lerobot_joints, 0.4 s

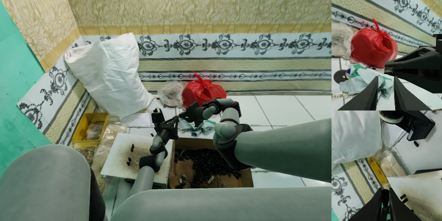R joints -20 -29 50 -61 24 74 1, 602 -17 238, 44 72 -53, -50 -30 -81, 9. L joints 19 3 -12 -92 19 -4 -24, 566 18 241, 86 -50 -4, -43 -78 46, 20. Torso joints 102. Base. Camera 62 60 818, 70 0 -71, -1 -100 -1
{"right_j1.pos": -20.0, "right_j2.pos": -29.4, "right_j3.pos": 49.8, "right_j4.pos": -60.7, "right_j5.pos": 24.3, "right_j6.pos": 73.8, "right_j7.pos": 0.5, "right_grip.pos": 10, "left_j1.pos": 18.8, "left_j2.pos": 3.1, "left_j3.pos": -11.6, "left_j4.pos": -91.8, "left_j5.pos": 18.7, "left_j6.pos": -3.7, "left_j7.pos": -23.7, "left_grip.pos": 22, "t1.pos": 101.9, "forward.pos": 0.0, "left.pos": 0.0, "turn_left.pos": 0.0}

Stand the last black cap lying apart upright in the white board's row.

{"right_j1.pos": -20.0, "right_j2.pos": -29.4, "right_j3.pos": 49.8, "right_j4.pos": -60.7, "right_j5.pos": 24.3, "right_j6.pos": 73.8, "right_j7.pos": 0.5, "right_grip.pos": 8, "left_j1.pos": 17.6, "left_j2.pos": 1.8, "left_j3.pos": -11.9, "left_j4.pos": -89.7, "left_j5.pos": 18.1, "left_j6.pos": -4.0, "left_j7.pos": -23.7, "left_grip.pos": 21, "t1.pos": 101.9, "forward.pos": 0.0, "left.pos": 0.0, "turn_left.pos": 0.0}
